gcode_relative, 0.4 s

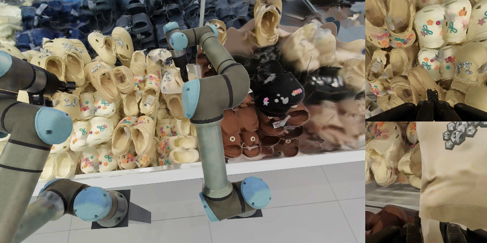R 632 -95 1048, -37 -24 -90, 93 -7 -36, 28. L 369 369 1343, 48 1 -87, 1 100 1, 0. Camera -106 -26 1891, 50 -3 -87, -6 -100 -1

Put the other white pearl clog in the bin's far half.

T1 G91 G1 X0.0 Y0.0 Z0.0 A-0.2 B0.0 C0.1 S51.4
T2 G91 G1 X0.0 Y0.0 Z0.0 A0.0 B0.0 C0.0 S0.4
